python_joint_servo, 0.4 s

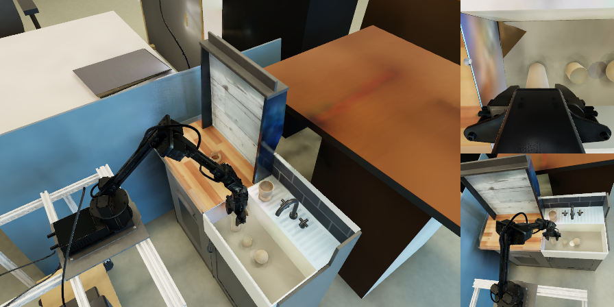R joints -21 43 12 0 35 -21, 322 -124 79, 0 -1 -100, 2 -100 1, 44. Camera 11 -582 963, 37 58 -73, 85 -53 0
arm.servo_j([-0.363, 0.744, 0.213, 0.003, 0.604, -0.374])
arm.gripper.move(0.044)

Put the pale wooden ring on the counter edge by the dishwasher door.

arm.servo_j([-0.365, 0.663, 0.249, 0.006, 0.660, -0.378])
